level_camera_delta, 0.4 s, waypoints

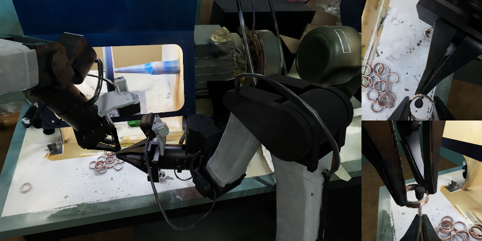R -97 453 367, -99 8 6, 7 11 99, 2. L -114 415 367, 44 89 15, 47 -9 -88, 22. Camera 564, 5 68 73, 100 -7 0

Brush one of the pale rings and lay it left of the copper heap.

R499502494499497499498 L503497499499500498478
